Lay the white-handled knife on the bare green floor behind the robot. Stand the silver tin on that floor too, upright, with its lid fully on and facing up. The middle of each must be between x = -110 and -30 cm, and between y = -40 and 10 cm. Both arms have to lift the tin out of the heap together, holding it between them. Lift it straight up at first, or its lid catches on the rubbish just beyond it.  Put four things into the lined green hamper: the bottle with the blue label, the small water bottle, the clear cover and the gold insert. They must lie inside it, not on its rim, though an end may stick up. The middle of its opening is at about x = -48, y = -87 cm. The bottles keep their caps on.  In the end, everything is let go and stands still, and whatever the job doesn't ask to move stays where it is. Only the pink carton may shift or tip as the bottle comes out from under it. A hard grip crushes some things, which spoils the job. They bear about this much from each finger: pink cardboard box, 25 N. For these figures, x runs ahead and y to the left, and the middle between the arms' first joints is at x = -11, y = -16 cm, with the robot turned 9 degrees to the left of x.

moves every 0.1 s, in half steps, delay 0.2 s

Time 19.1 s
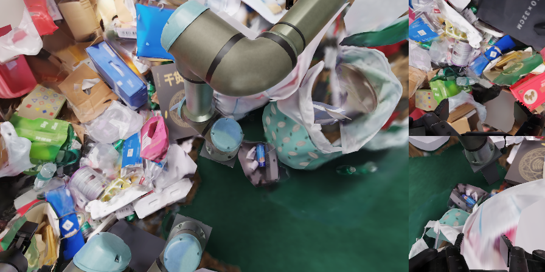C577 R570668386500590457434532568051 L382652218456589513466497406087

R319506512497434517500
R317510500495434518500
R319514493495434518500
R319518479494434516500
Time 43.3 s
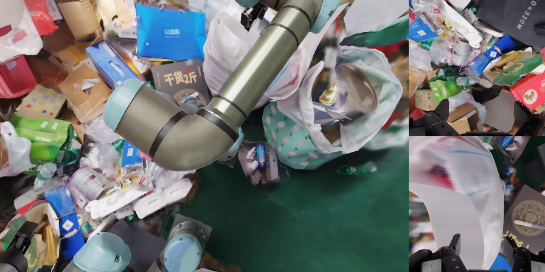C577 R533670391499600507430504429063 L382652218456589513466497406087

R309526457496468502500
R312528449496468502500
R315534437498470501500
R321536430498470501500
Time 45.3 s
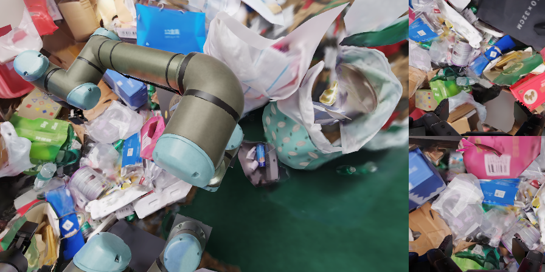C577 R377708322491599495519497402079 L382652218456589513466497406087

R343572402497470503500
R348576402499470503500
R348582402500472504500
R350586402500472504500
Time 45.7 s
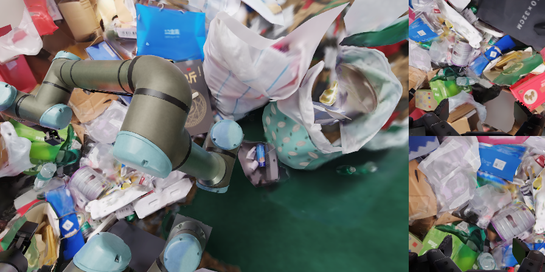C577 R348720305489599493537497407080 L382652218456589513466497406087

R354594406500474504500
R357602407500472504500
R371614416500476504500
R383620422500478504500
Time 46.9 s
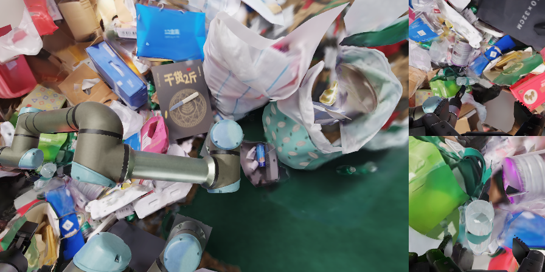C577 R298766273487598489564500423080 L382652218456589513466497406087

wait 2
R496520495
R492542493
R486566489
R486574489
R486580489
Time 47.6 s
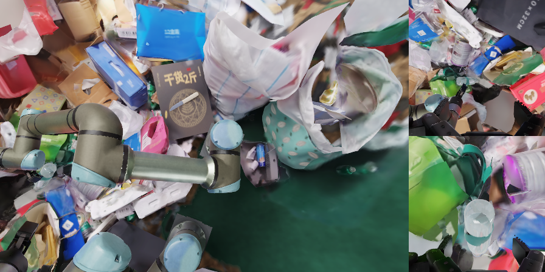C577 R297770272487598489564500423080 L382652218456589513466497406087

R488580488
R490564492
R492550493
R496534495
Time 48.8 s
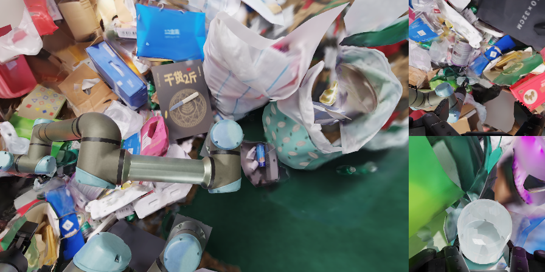C577 R294791269487598489564500423053 L382652218456589513466497406087

hold
R507488506
R513472509
R519458513
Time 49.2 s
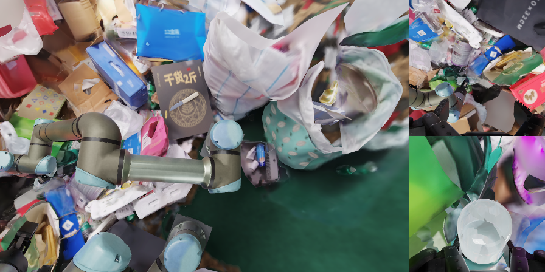C577 R294791269486598489564500423053 L382652218456589513466497406087

R517454514
R524436518
R530420522
R541396527
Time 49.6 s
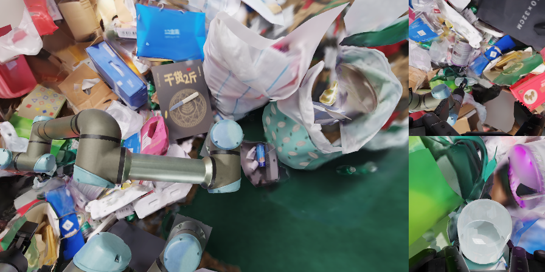C577 R297784271487599489564500424053 L382652218456589513466497406087

R547388531
R557382533
R560384534
R563392533
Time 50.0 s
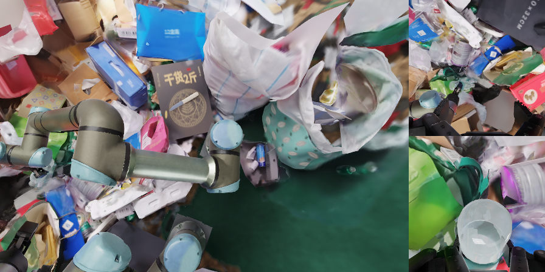C577 R305767276487598489564500424053 L382652218456589513466497406087

R562398531
R550424523
R537442518
R518474511
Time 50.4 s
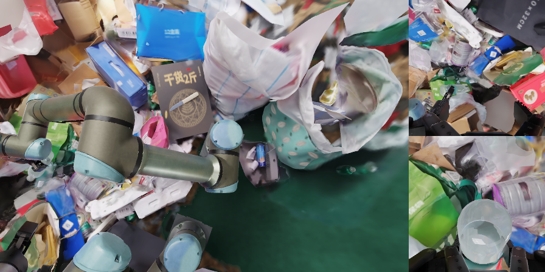C577 R316749281487598489564500423053 L382652218456589513466497406087

R509486505
hold
hold
hold
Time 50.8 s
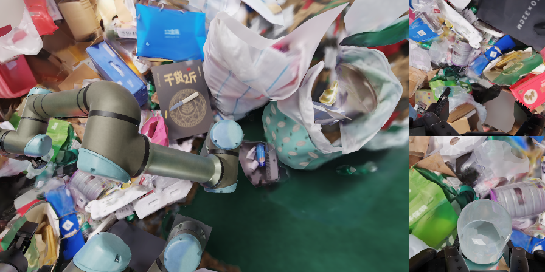C577 R319744283487598489564500423053 L382652218456589513466497406087

R512478512
R523456522
R549424546500504500490
R565408556
R588398572502506499490
R598400576502506499490
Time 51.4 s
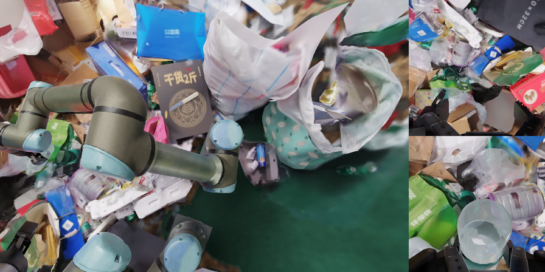C577 R325735288487598489564500423053 L382652218456589513466497406087

R610408582502508499490
R615412584500508500490
R620418584500508500490
R623422582500508500490
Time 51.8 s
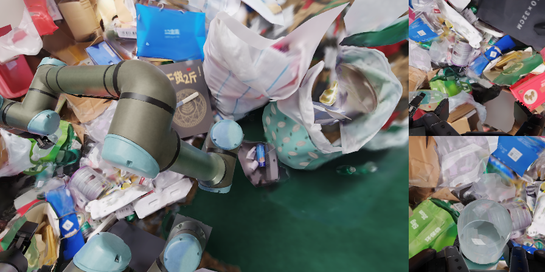C577 R343718301487599490560500420053 L382652218456589513466497406087

R627430581500508500490
R628434582500508500490
R630438582500510500490
R632440583502510499490
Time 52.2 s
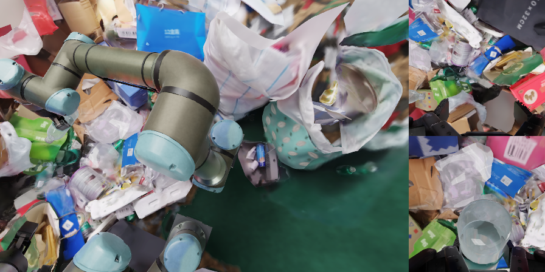C577 R365704316486599491556500417053 L382652218456589513466497406087

R633444580502510499490
R634446582502508499490
R636448581500510500490
R636450581500510500490
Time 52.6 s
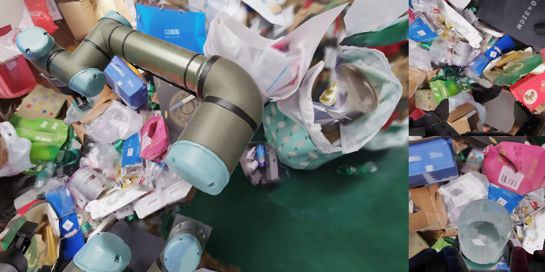C577 R389694331486599492551500414053 L382652218456589513466497406087

R637452578500510500490
R638454580502510499490
R639456579500510500490
R639456579500510500490
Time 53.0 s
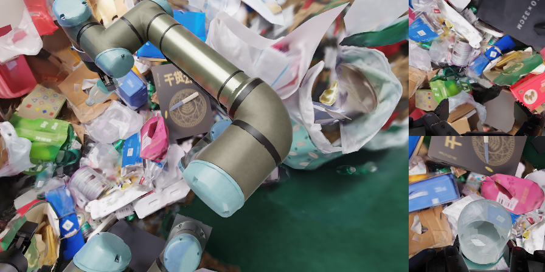C577 R413685345486599493546501411053 L382652218456589513466497406087

R640458577500510500490
R640458577502510499490
R640458577502510499490
R642460576502508499490
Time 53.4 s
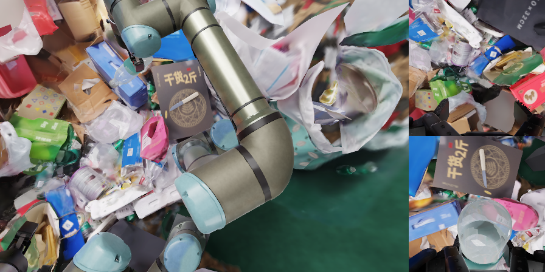C577 R439677359486599494540501408053 L382652218456589513466497406087

R644462570500510500490
R648464569501510502490
R651466565501510502490
R650468563503510501490
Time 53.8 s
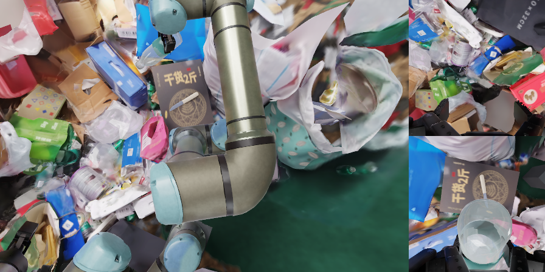C577 R464670372485599496535501406053 L382652218456589513466497406087

R653470556502510499490
R656472552500510500490
R660474543500510500490
R661476539500510500490
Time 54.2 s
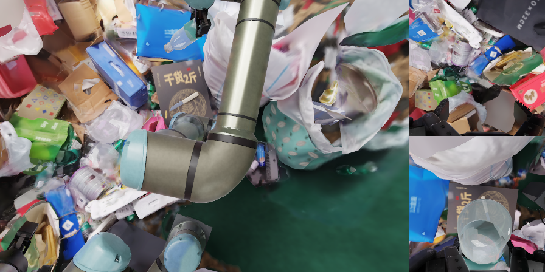C577 R491665383485599498529502404053 L382652218456589513466497406087

R664482526500510500490
R663484520500510500490
R667488509500510500490
R666488503500510500490
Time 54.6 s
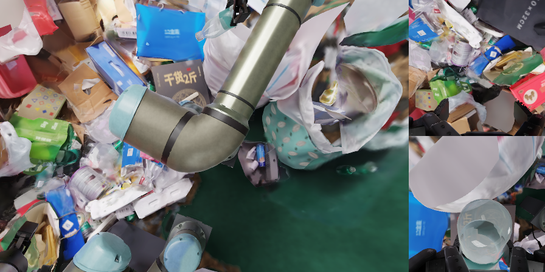C577 R520661390484599499523502403053 L382652218456589513466497406087

R666492492500510500490
R666494488500510500490
R664498480500510500490
R665502477500510500490
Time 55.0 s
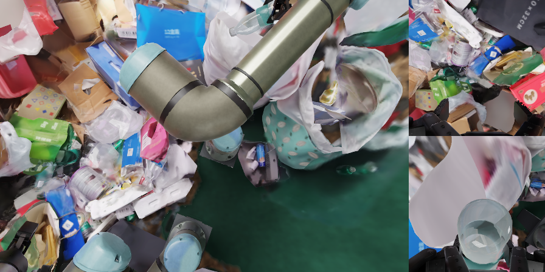C577 R550659390484599500516503401053 L382652218456589513466497406087

R664506469500510500490
R665508466500510500490
R662510461501510502490
R662512459501510502490
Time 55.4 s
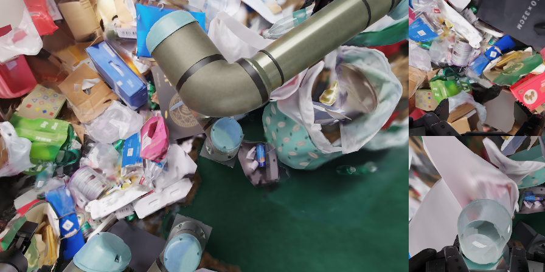C577 R579659386484599501510503401053 L382652218456589513466497406087

R660520456500508500490
R660524456500508500490
R657536450500508500490
R655542449501510502490
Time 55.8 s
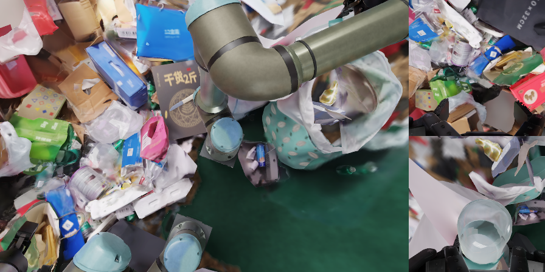C577 R608661378484599503504503400053 L382652218456589513466497406087

R647558446500510500490
R642566446500510500490
R633582444500508500490
R630590443501508502490
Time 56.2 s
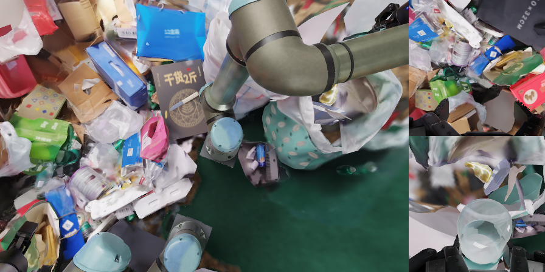C577 R635670369484599504498504400053 L382652218456589513466497406087

R617606442501506502490
R610614443500506500490
R591614450500506500490
R578610454
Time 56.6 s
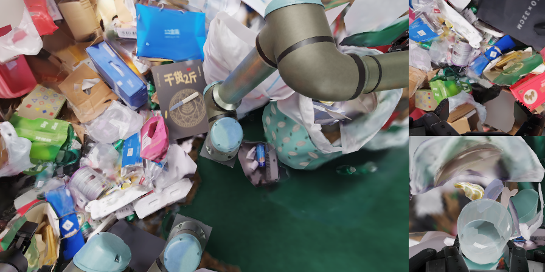C577 R657686359483598505494504400053 L382652218456589513466497406087

R552586465
R537566474499502503490
R518534487
R508516494
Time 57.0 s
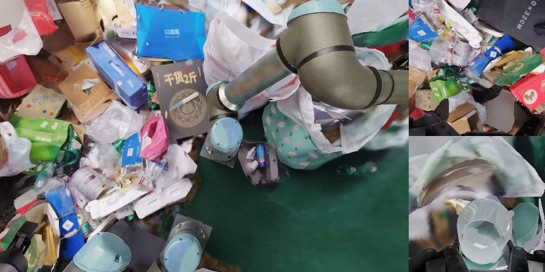C577 R670704352484598506491504400053 L382652218456589513466497406087

hold
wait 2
R502526499
R502550499
R502592499
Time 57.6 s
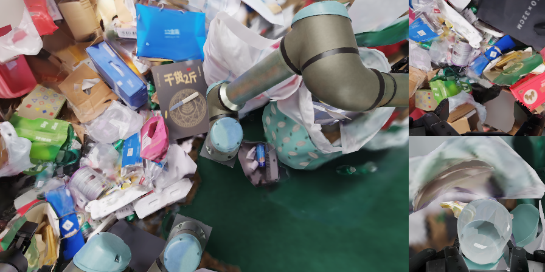C577 R672707351483598505491504401053 L382652218456589513466497406087

R500612500
R499632498
R499632498502500499490
R499636498
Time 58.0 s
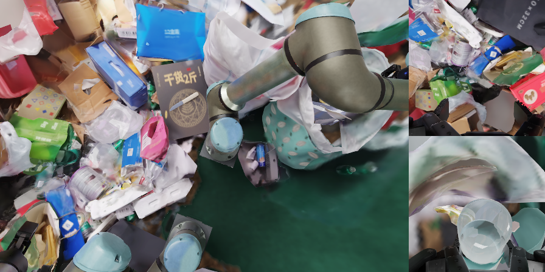C577 R672722351483598505491504401053 L382652218456589513466497406087

R500636500
R500628500
R500620500
R498590501
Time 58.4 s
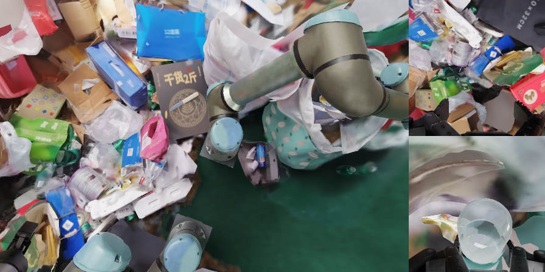C577 R672746350484598506491505401053 L382652218456589513466497406087

R497566499
R497542499
R498538501
R498526501500500500520
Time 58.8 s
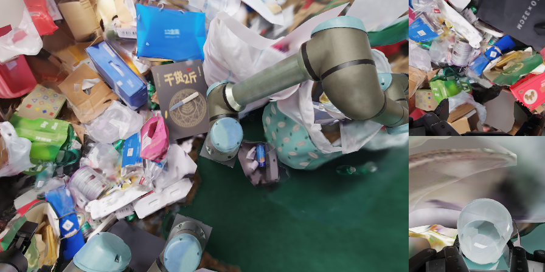C577 R672761350484598506491505401053 L382652218456589513466497406087

R498516501498500501520
R498506501498500501520
R498504501500500500515
hold
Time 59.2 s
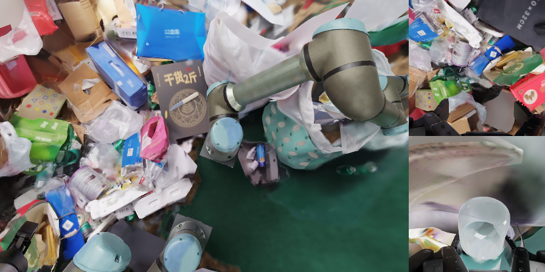C577 R672765350484598506491504401064 L382652218456589513466497406087

hold
hold
hold
R504474498
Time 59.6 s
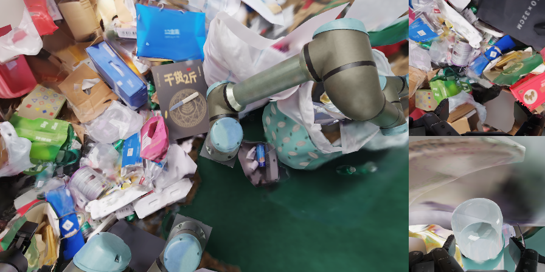C577 R672766350484598506491505401073 L382652218456589513466497406087

R504448498
R505400498
R504372500
R499340503500496500500
R493330508
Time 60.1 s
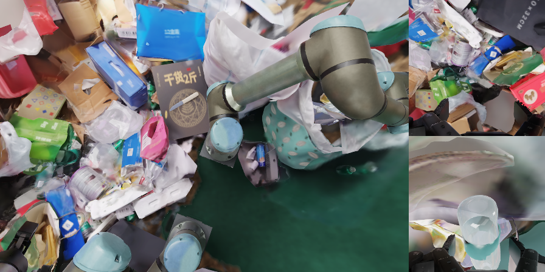C577 R672755350484598506491504401073 L382652218456589513466497406087

R478326514501494497500
R469328519503496497500
R449334528503494497500
R440336532503492497500
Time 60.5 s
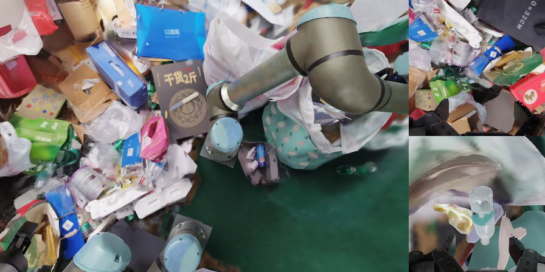C577 R670725352484599506493505400073 L382652218456589513466497406087

R418350542502488495500
R406358545504488494500
R386380554504486494500
R374394555506486495500
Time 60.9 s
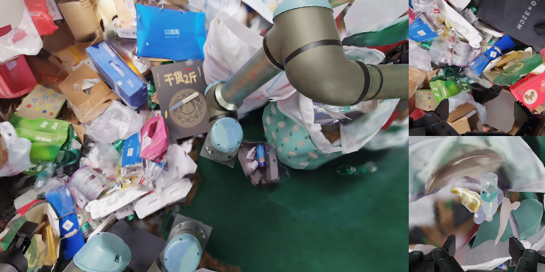C577 R659696357486599506499506400073 L382652218456589513466497406087

R358418560506484493500
R349430560506484493500
R341450562503482492500
R340458560506482493500
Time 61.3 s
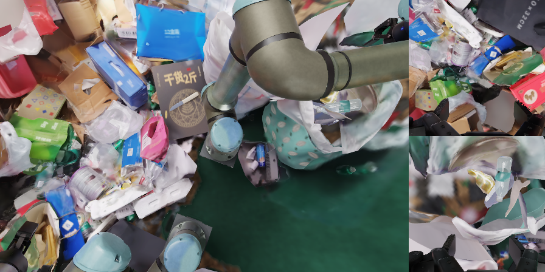C577 R636678367489599509508509401073 L382652218456589513466497406087

R337472557506482493500
R336476555506482493500
R333486552503482492500
R331488549505482491500
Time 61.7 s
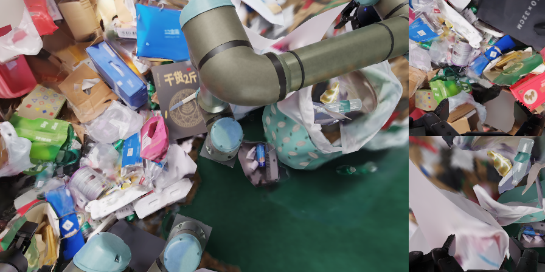C577 R607670378493599510519512403073 L382652218456589513466497406087

R330494542505482491500
R329496539505480491500
R328500532503480492500
R327502526502482490500
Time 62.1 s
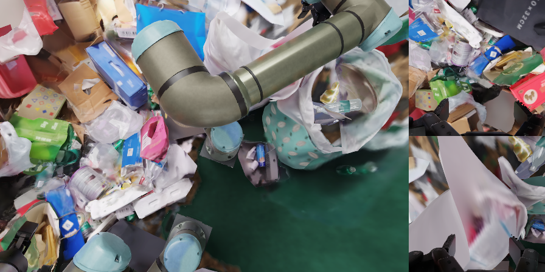C577 R576668386497599512531513406073 L382652218456589513466497406087

R325506516502482490505
R325508512502482490505
R325512501503480492506
R326514494503482492500
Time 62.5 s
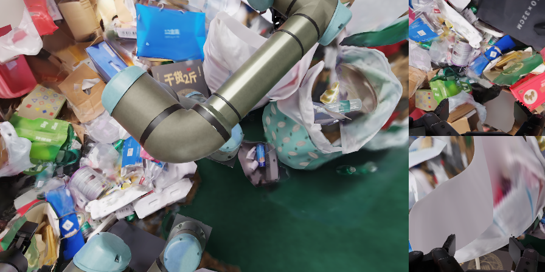C577 R545669391501599514543512410075 L382652218456589513466497406087

R327520482503482492500
R328522475502482490500
R331526463502480490500
R333528453502480490500
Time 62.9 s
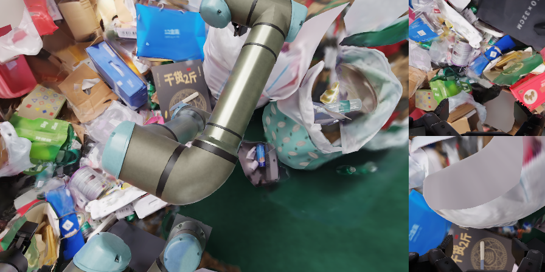C577 R514671389504599516553511416079 L382652218456589513466497406087

R340534439502480490500
R345538430502482490500
R354544417501480488505
R359550408501480488505
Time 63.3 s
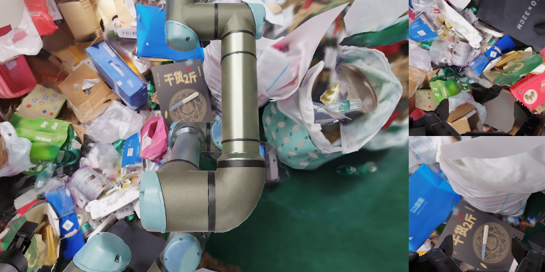C577 R484676380509598518564508423079 L382652218456589513466497406087

R369556397499480489506
R377562389500480491500
R391566381499480489500
R398570373501480488500
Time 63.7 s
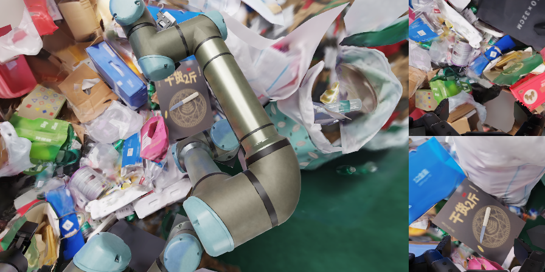C577 R459685363513597520573504432084 L382652218456589513466497406087

R411574367499482489500
R418576364499482489500
R430582361499480489500
R433584359499480487500
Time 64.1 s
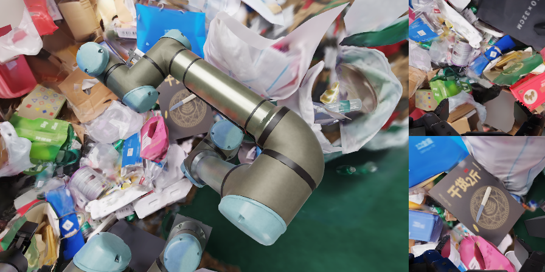C577 R441697340517596522581499441084 L382652218456589513466497406087

R443588357499480489500
R448588357499482487500
R453592359499482489500
R458596359499484487500
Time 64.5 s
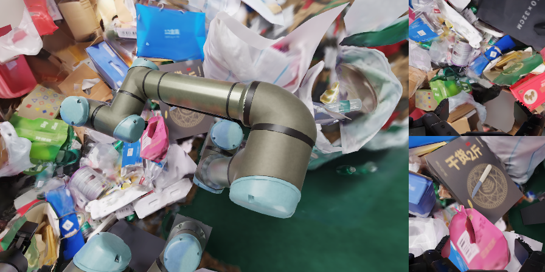C577 R429712315521595524587493452084 L382652218456589513466497406087

R460602360498484490500
R465606360498484490500
R471614370498484490500
R477620372499484489500
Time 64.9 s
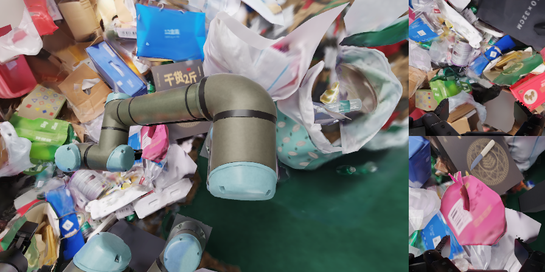C577 R422729290525593525591486461084 L382652218456589513466497406087

R484632388498486490500
R490640397498486492500
R500634432498490495500
R505622454500492496500
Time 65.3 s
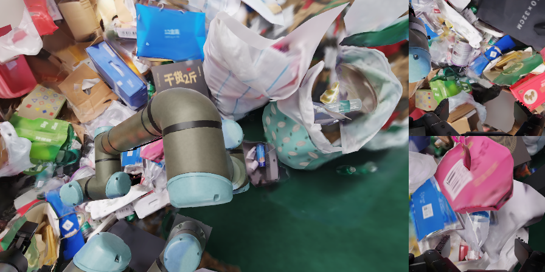C577 R418751268528592527593480470084 L382652218456589513466497406087

R509592485
R511572495
R506536504
R505518502
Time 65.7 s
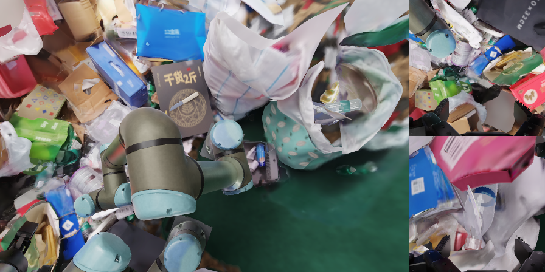C577 R418771260529592528594478474084 L382652218456589513466497406087

hold
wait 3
R509522505
R514540511
R520562519
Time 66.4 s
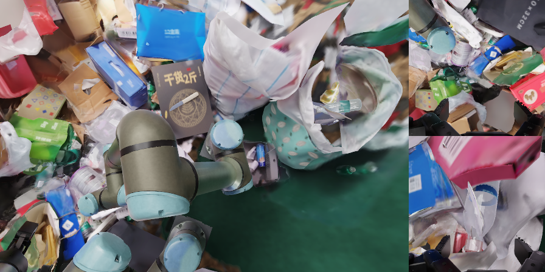C577 R419774261529592528594478474084 L382652218456589513466497406087

R522568523
R523574522
R523572522
R519558518
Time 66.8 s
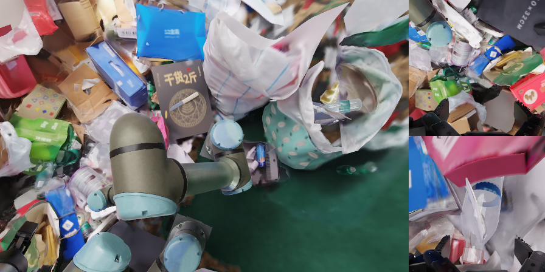C577 R422785264529592528594478474084 L382652218456589513466497406087

R516544515
R509528509
R509524509
R505516506500502500460
